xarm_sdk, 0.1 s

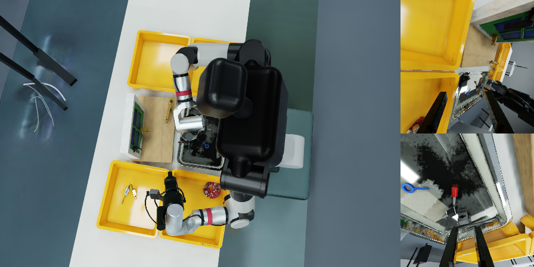R 183 -55 71, -13 -27 -96, 81 -58 5, 22. L 269 247 144, 23 -67 -71, 24 -67 70, 63. Camera 127 276 1457, 3 -20 -98, -99 -14 0
right.set_servo_cartesian([183.4, -55.4, 71.0, 176.8, 16.8, 53.6])
right.set_gripper_position(292)
left.set_servo_cartesian([269.4, 247.0, 144.5, 135.2, 0.1, 19.3])
left.set_gripper_position(842)

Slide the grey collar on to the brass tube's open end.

right.set_servo_cartesian([175.1, -57.3, 69.1, 178.3, 18.2, 62.6])
right.set_gripper_position(279)
left.set_servo_cartesian([269.3, 247.0, 144.4, 135.2, 0.1, 19.3])
left.set_gripper_position(841)
